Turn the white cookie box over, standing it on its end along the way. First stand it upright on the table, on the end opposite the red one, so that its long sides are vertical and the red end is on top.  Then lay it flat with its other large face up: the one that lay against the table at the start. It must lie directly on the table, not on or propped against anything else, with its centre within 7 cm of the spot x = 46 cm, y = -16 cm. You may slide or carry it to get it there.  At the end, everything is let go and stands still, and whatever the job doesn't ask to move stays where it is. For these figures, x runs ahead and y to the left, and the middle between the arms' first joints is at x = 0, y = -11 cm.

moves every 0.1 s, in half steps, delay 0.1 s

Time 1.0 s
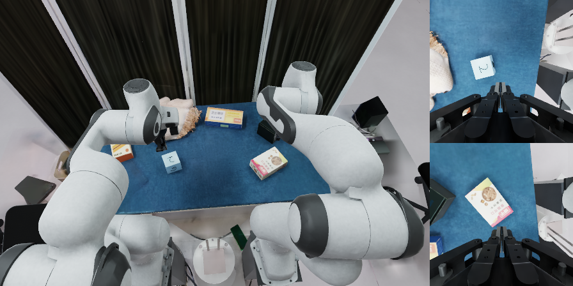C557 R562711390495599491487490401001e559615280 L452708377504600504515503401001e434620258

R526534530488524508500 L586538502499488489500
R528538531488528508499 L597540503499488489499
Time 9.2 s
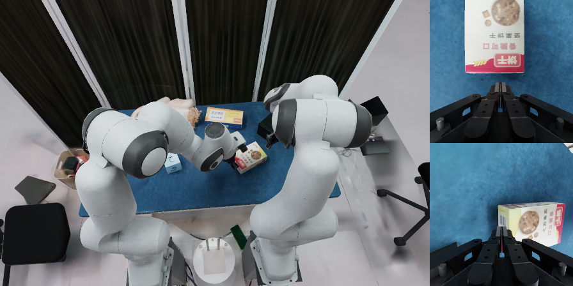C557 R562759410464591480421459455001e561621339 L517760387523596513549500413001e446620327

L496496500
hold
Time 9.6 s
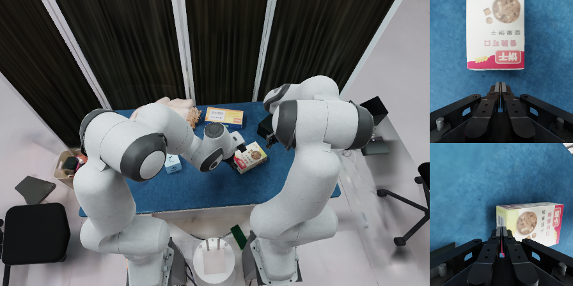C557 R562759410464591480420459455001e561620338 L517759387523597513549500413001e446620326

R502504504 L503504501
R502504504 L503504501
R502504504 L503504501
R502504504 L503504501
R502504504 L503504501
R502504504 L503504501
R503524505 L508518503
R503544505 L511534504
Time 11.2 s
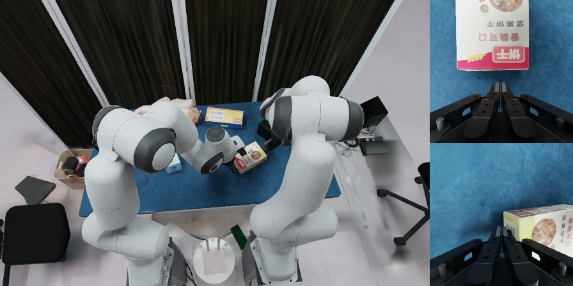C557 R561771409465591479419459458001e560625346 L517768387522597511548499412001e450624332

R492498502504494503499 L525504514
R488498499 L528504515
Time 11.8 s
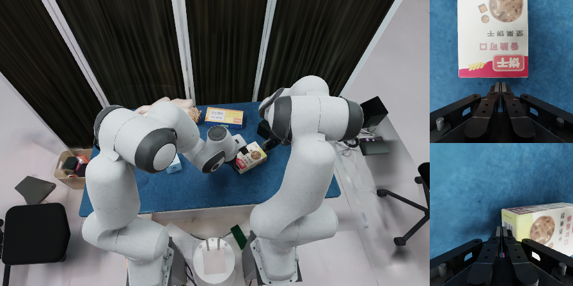C557 R559771409464591480419459457001e560625346 L520767389523597512548500412001e451624333

R488496488 L522508514
R488496490 L520504513
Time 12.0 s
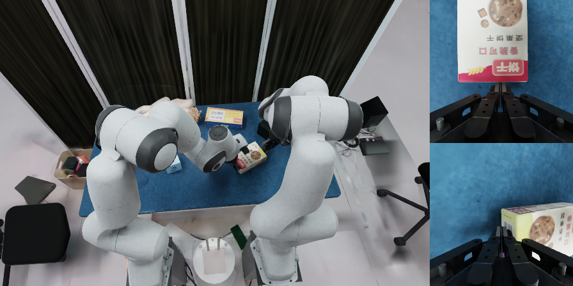C557 R559771409464591480419459457001e560625346 L521767389523597512548500412001e451624333

R491496491 L522496514502498499499
R494496492 L522488514503498496499
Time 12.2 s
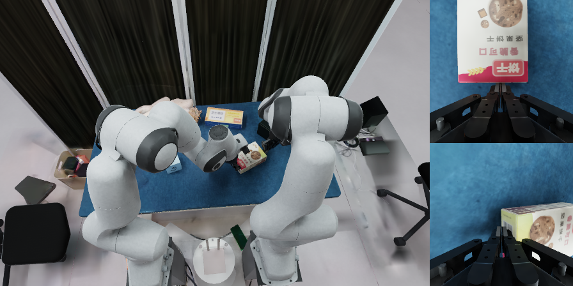C557 R559771409464591480419459457001e560625346 L521767390523597512548500412001e451625333

R497496495 L528476515505498493499
R500496496 L530464516506498490499
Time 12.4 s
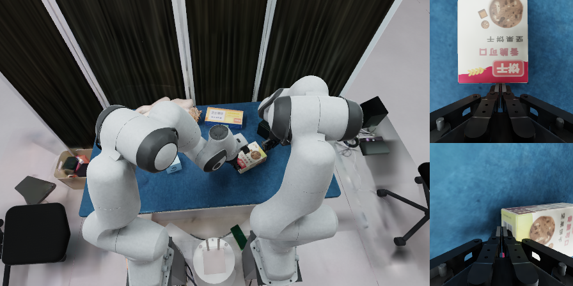C557 R559771409465591480419459457001e560625346 L521766390523596512548500412001e451624333

R505498496 L535450521507498488499
R507498496 L538438524510498484499
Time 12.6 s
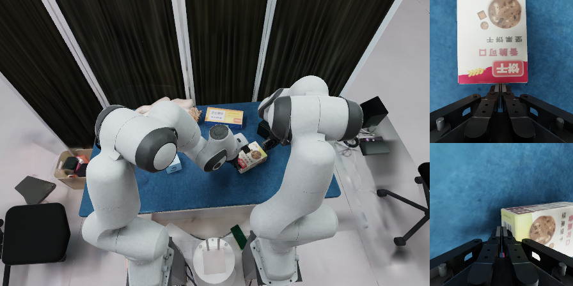C557 R560771410465592481419460457001e560625346 L522765390525596512548499412001e450624333

R505500496 L540426527514498482499
R500502496499494503499 L540422527515498481499
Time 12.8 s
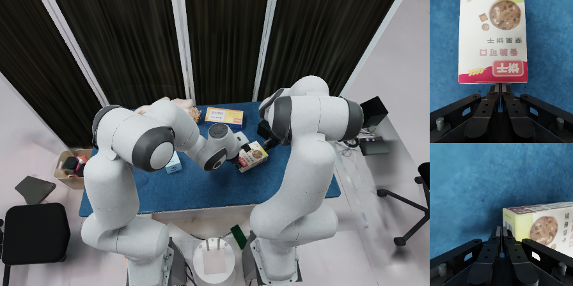C557 R561771410465592482418461457001e560625346 L524762391527595513549498413001e448624332

R495504494497494504499 L541420524517500480499
R488506490495492504499 L542420522516500479499
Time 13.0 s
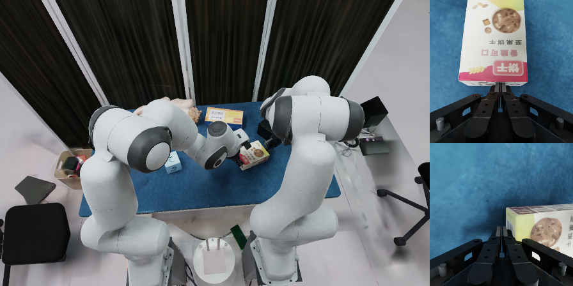C557 R563771411466592483418462458001e560625346 L525758392530594515549498413001e447622331

R486506489495492504499 L545424523516500479499
R484504490495492504499 L546428526516500479499
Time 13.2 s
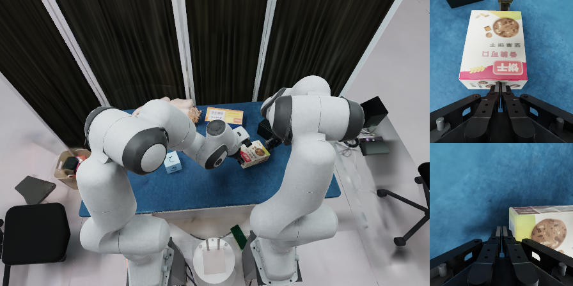C557 R563772411466592483418462458001e561625347 L527754393534592517549498413001e445621330

R485500492496492506499 L552434528516500479499
R487494491496490506499 L556440528515500477499
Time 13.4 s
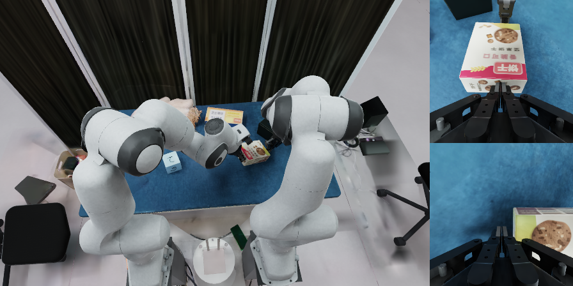C557 R564772411466593483417462458001e561626347 L529750395537591520549499413001e444621329

R494484492496490506499 L566446530514500478499
R501472493496490506499 L572452534514500478499
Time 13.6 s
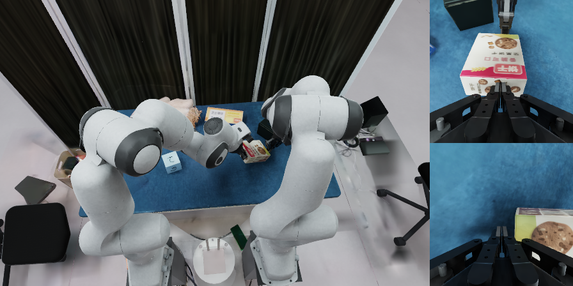C557 R564772412466593483418462458001e561626348 L531746396541588523549500413001e443621329

R507462492496490506499 L578458537512500479499
R513454491496490506499 L584464539509500478499
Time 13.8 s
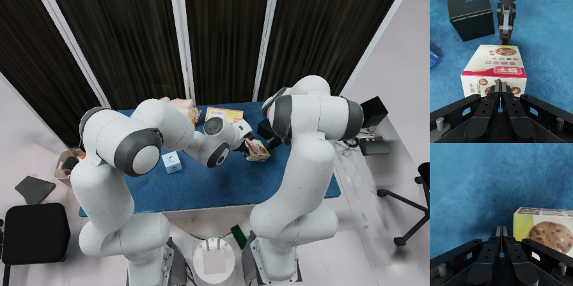C557 R564772412465592482418461458001e561626348 L535743398544586527549502413001e444621329

R522450491497490504499 L584476539507500479499
R527448491497492504499 L577486538505500479499
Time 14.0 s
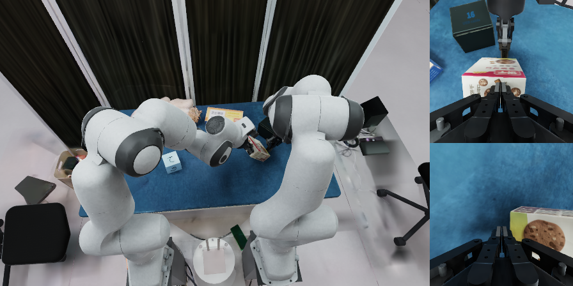C557 R565770412464592482419460458001e561625347 L540739401548583529549502413001e445621330

R527456491498492501499 L562496532505500482499
R527464491498492501499 L553502527504500485499
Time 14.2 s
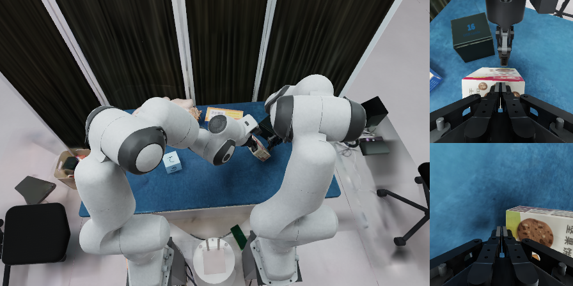C557 R566767413464591482419460458001e562624346 L544738403551581530549502413001e445623332

R525470492498492501499 L545504524503500487499
R522474491498492501499 L542506522502500490499
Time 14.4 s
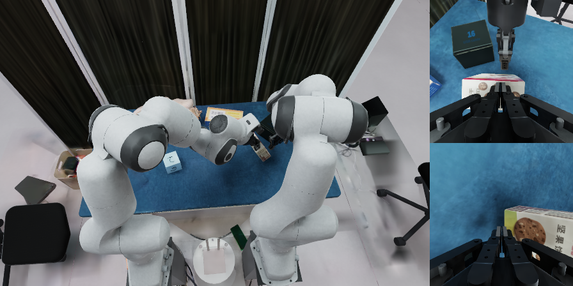C557 R567766413464591482419460458001e562624345 L546737404553579531549501413001e446624334

R522476491498492501499 L539506521502500490499
R520478490497492499499 L533508517503500492499
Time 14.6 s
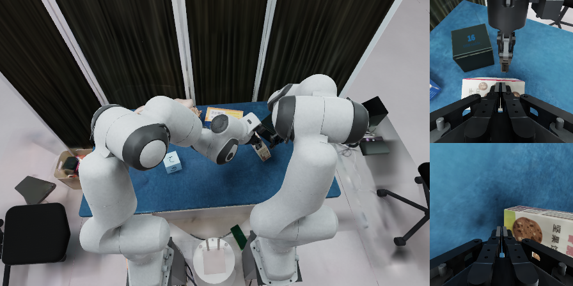C557 R568765413464591482419459458001e562624345 L548737405554578531549501413001e447624335

R521480492497492499499 L533508517503500492499
R523480493498492501499 L531508518503500492499
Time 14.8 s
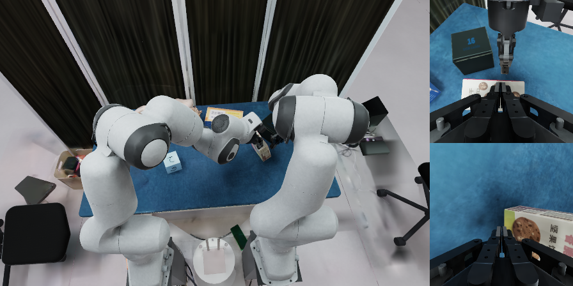C557 R569765413464591482419460458001e562624345 L549737405555577532549501413001e447625335

R524482495498492501499 L533506517503502492499
R524482495498492501499 L530508516501502493499
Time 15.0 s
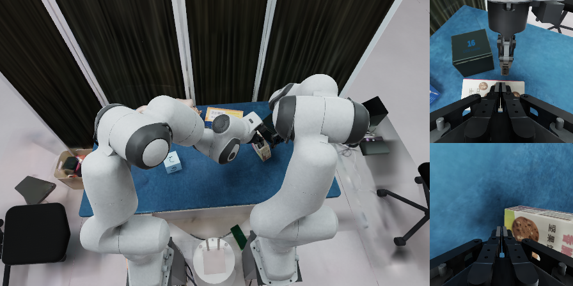C557 R569764414464591482419459458001e563624345 L550736406556577532549501413001e448625336

R521484492497492499499 L525508514501500493499
R518486491497490499499 L521508512
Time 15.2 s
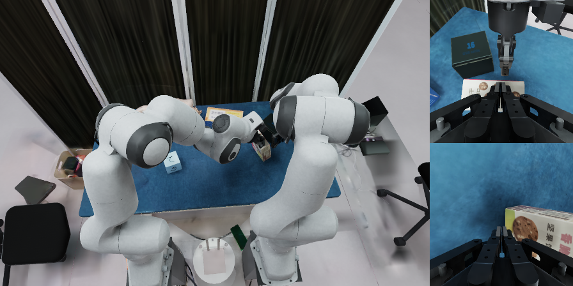C557 R570764414464591482419460458001e563624345 L551736407556576532549501413001e448626337

R515488490497490499499 L518510509
R513488489498490501499 L518510509
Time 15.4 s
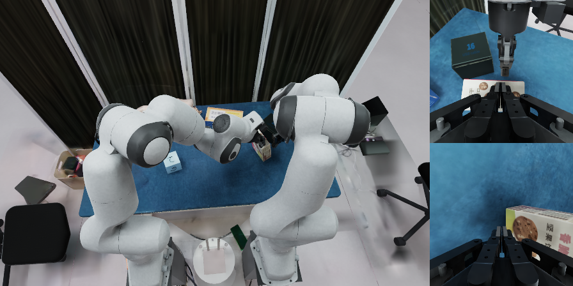C557 R571764414464592482419460458001e563624345 L551736407557576532549500413001e448626337

R513488489498492501499 L517510507
R513488489498492501499 L515510508
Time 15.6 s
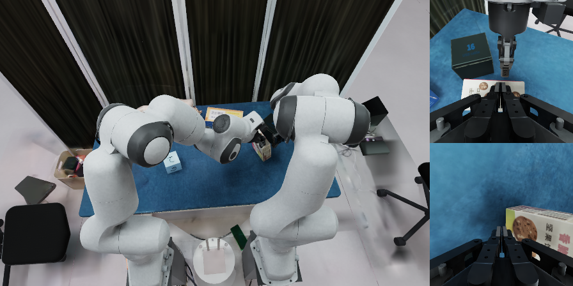C557 R571764414464591482419460458001e563624345 L552736407557575533549500413001e448627338

R512490492498492501499 L509510505
R508490494 L504508503
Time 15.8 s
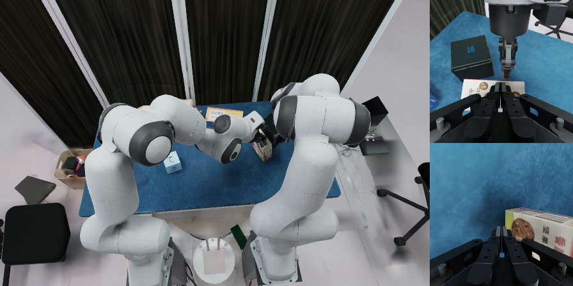C557 R572763413464591480420459456001e563624345 L554736408558574533549500413001e449627339

R503494496 L499508498
R499496498 L494508496
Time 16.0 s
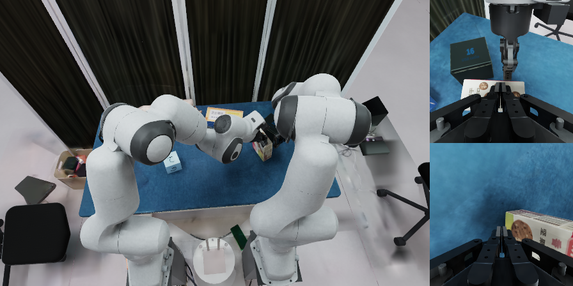C557 R572763413464591480421459455001e563624344 L554736408559574533549500413001e449628339

L494508496
L494508496
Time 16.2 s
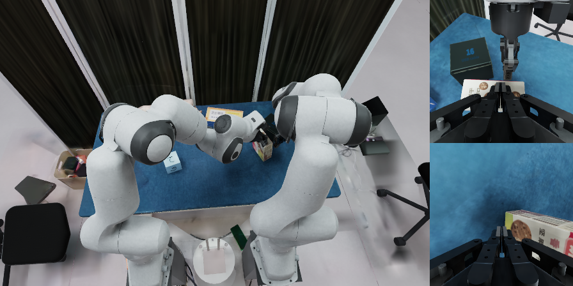C557 R572763413464591480421459455001e563624344 L554736408559574533549500413001e449628339

L494508496
L494508496
L494508496
L494508496
L494508496
R503486501 L494498496
R509470505 L494488496
R516438510 L463460487493500512499
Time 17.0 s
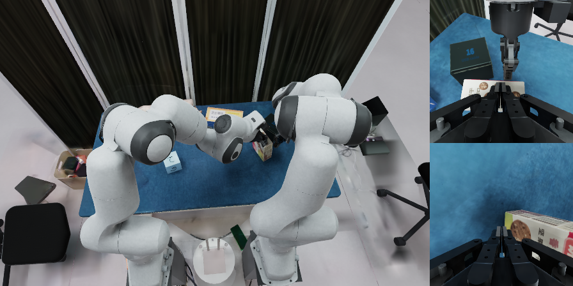C557 R572762413464591479421459455001e563623343 L554736408559574533549500413001e449628339

R521410516 L433432477487500524499
R519400520501504497499 L404424469486502529499
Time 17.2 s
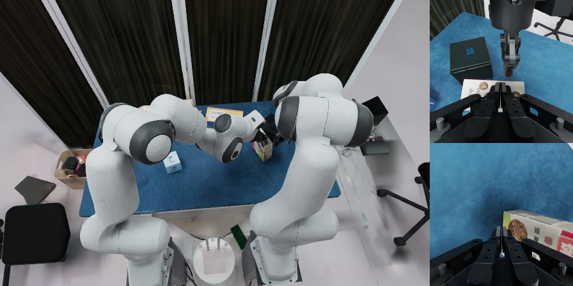C557 R573757413464591479422458453001e563622341 L553736407557577529549497413001e446626338

R513404518502506495499 L386420467489500532499
R505414515503508492499 L374438462494498534499
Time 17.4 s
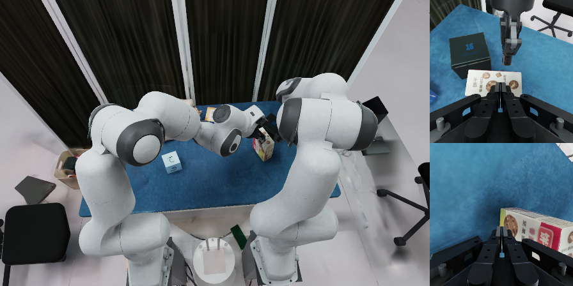C557 R575749415465591480422459453001e563620337 L548728407555580524548494412001e440623333

R494428510505506487540 L386462463498498532499
R492454506503506487540 L394494461499498534499
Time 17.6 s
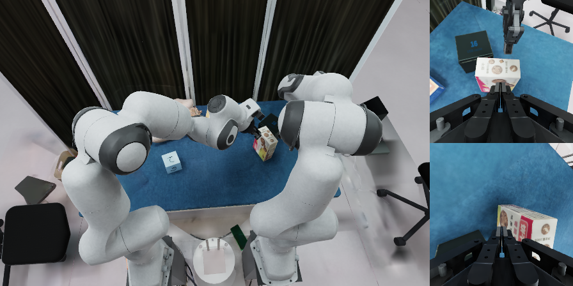C557 R575743416467592481421462453002e563618333 L542722405553582522547493412001e436618325

R479460503505506484540 L405516465499498534499
R478478500503506487540 L410530471497496535499
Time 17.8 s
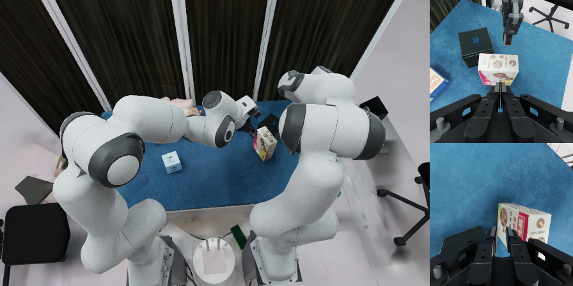C557 R575739416470594483419465452026e563617330 L537718403550584521547494412001e435616319

R473474500507506483540 L398532470494496537499
R464476500512506479540 L387530469491494540499
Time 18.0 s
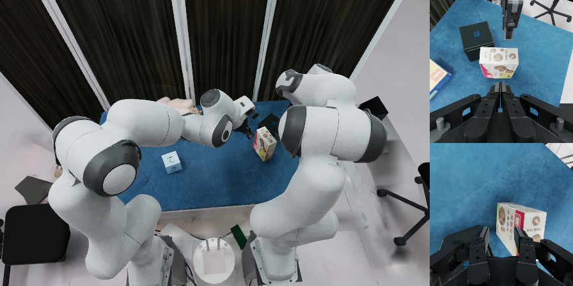C557 R574737416472595483419467452049e562616328 L532718401545587520546497411001e433615315

R454476498514506475536 L382524464489494537499
R445476493515506477525 L388518459486496529499
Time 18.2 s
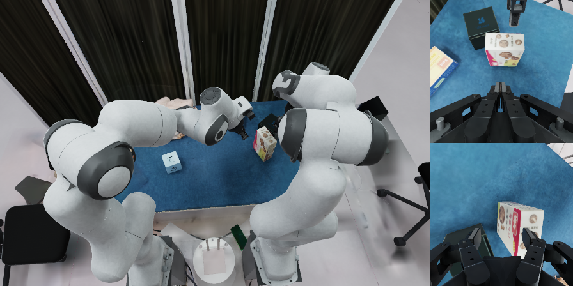C557 R572735416478596485417474451072e561615324 L525719401536591519548500412001e429614313

R454482492514506482513 L411516459488496521499
R454490489514506482500 L424520459489496519499
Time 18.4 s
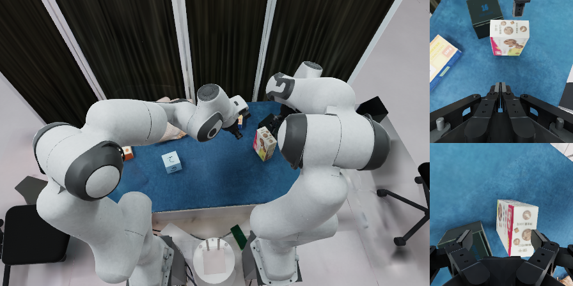C557 R569734416482598488416478451084e560614321 L520718400533593517547500412001e425614313

R459498489514506482500 L436526460492496520499
R459502489514506482500 L442530464493496521499
